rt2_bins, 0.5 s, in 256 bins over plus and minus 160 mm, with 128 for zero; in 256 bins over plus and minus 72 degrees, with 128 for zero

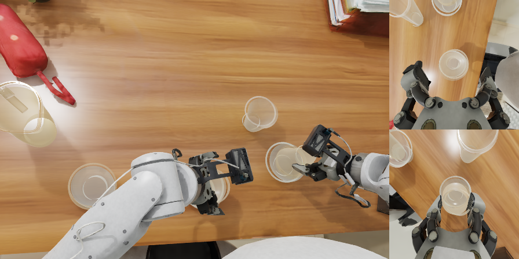R 322 -222 106, 34 46 -82, 79 -61 -1, 61. L 243 22 140, 13 -60 -79, -98 -21 0, 120. Camera 149 206 864, 29 -18 -94, -1 -98 18

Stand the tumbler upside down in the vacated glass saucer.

0 128 128 121 127 129 128 191 128 128 128 128 128 128 1
